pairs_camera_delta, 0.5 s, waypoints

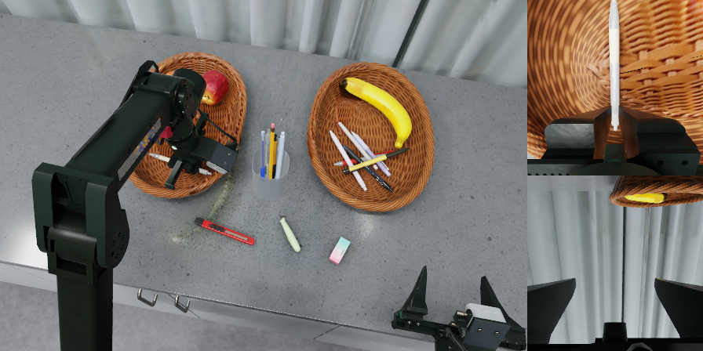R 281 154 593, 18 -86 47, -98 -16 7, 84. L -140 -17 836, 8 46 89, 35 -85 41, 8. Camera 775, 1 -43 -90

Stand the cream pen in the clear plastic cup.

R: position x=+0 y=+0 z=+0 | L: position x=+0 y=-37 z=-78 rotation rx=+3.5 ry=+5.2 rz=-10.5 grip=-8
